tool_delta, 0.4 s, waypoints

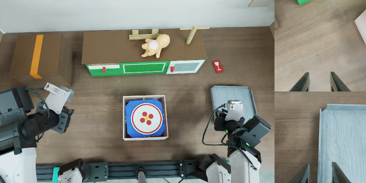R 368 710 171, 2 66 75, 100 -1 -2, 23. L -239 560 138, 18 87 47, 93 1 -37, 23. Camera 791, 0 94 35, 100 0 0

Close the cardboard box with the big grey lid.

R495498557500500500501 L500500501500500500501
